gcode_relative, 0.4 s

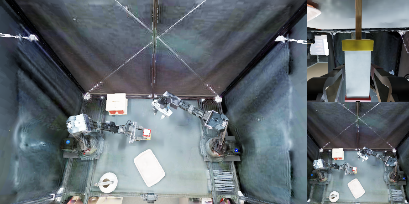R 185 -40 188, -26 16 -95, 66 75 -6, 45. L 66 46 127, -14 -99 -10, 99 -14 1, 43. Camera -175 8 1144, 44 -1 -90, 1 -100 2

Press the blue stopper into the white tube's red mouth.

T1 G91 G1 X31.6 Y-21.5 Z-24.7 A-0.3 B-0.7 C-8.0 S44.0
T2 G91 G1 X0.0 Y0.0 Z0.0 A0.0 B0.0 C0.0 S0.0
